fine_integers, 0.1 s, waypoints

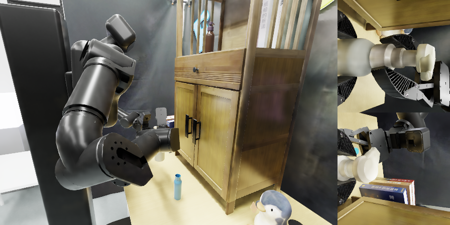R 237 0 289, 24 89 -38, 97 -25 2, 38. L 236 1 219, 20 -94 -27, -98 -21 0, 57. Camera -26 -759 644, 37 89 -27, 92 -39 0
23744,-35,28912,-17082,-13334,-11608,3798,23568,57,21922,15854,-12786,11982,5737

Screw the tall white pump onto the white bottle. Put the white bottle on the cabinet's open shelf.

25199,120,29064,-18319,-12033,-12471,0,25134,-22,22110,17111,-11646,12930,1622
